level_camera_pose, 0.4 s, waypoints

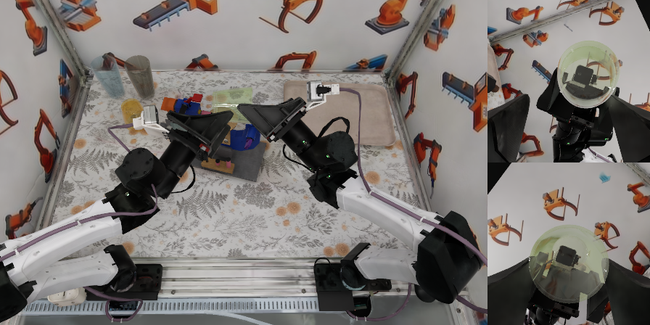R 16 539 433, -71 -45 55, 0 78 63, 74. L -31 566 414, 52 -22 82, 7 -95 -30, 87. Camera 954, 2 87 49, 100 -2 0
R504635358429455555500578563074 L492641353552478582507405470087

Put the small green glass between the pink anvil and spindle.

R504635358429455554500577563032 L492636355551473582503406466088
